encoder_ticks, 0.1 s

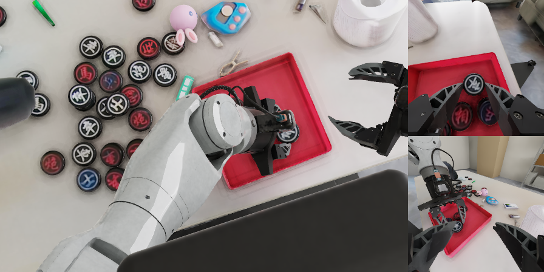R joints -120 -52 82 -69 19 -36 39, 218 -264 126, 57 67 -47, 76 -65 0, 78. L joints 80 -94 -38 -46 33 6 -39, 209 -165 30, -7 -58 -81, -99 13 0, 42. Camera 86 22 1075, 15 -5 -99, -30 -95 0
682,1460,2978,1268,2263,1642,2493,78,2958,981,1612,1520,2428,2115,1606,42

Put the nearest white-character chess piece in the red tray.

682,1460,2978,1268,2263,1642,2493,78,2944,966,1613,1569,2429,2093,1622,32
